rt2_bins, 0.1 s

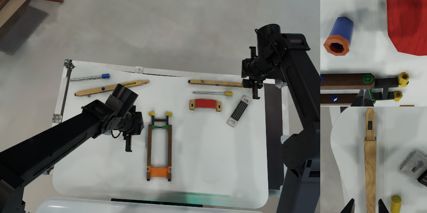R 500 -270 50, 1 3 -100, -100 -2 -1, 24. L 317 70 46, 1 -37 -93, 100 4 0, 0. Camera 226 3 759, 22 1 -98, 7 -100 0

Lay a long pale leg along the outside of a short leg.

0 128 129 128 128 127 128 183 128 128 128 128 128 128 255
